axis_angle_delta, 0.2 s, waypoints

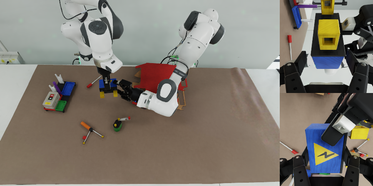R 489 -182 198, 0 0 -100, 99 13 0, 65. L 487 -147 189, -47 -88 0, 0 0 100, 73. Camera 1059 -56 891, -60 5 -80, 3 100 4

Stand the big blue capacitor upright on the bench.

right position: 0.0 0.0 0.0; rotation: -0.46 0.89 -0.02 0.1; gripper: 2.5
left position: -0.3 -0.6 0.0; rotation: -0.63 -0.78 0.06 0.4; gripper: 7.3
